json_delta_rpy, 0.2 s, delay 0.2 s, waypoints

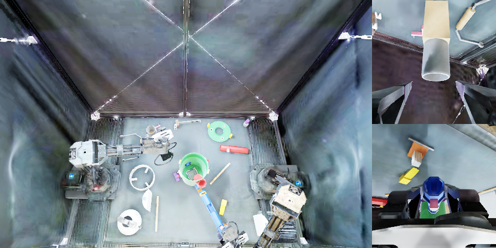R -246 -180 87, 61 33 -72, -45 89 2, 34. L 220 169 203, 62 34 -71, -50 87 -2, 62. Camera -248 10 1228, 45 -1 -89, 0 -100 1

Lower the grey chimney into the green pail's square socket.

{"right": {"position": {"x": 0.4, "y": -0.4, "z": -0.4}, "rotation": {"roll": -0.2, "pitch": -0.6, "yaw": -0.2}, "grip": 0.00}, "left": {"position": {"x": 2.2, "y": 3.7, "z": -2.6}, "rotation": {"roll": 0.1, "pitch": 0.2, "yaw": 0.9}, "grip": 1.00}}
